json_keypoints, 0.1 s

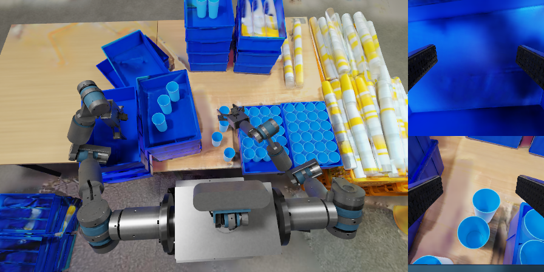R 570 -92 213, 74 25 -63, 31 -95 0, 85. L 419 410 333, 3 1 -100, -100 0 -3, 93. Camera 1 55 1271, 36 -2 -93, -5 -100 0
{"right": {"points": [481.0, -121.7, 288.5, 553.0, -42.3, 213.2, 586.0, -142.3, 212.8]}, "left": {"points": [415.5, 408.7, 452.6, 362.7, 409.5, 331.1, 475.2, 409.6, 334.3]}}

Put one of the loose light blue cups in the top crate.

{"right": {"points": [492.1, -129.3, 241.8, 566.5, -53.1, 164.7, 595.3, -156.4, 165.0]}, "left": {"points": [415.7, 408.7, 452.5, 362.8, 409.4, 330.9, 475.2, 409.5, 334.1]}}
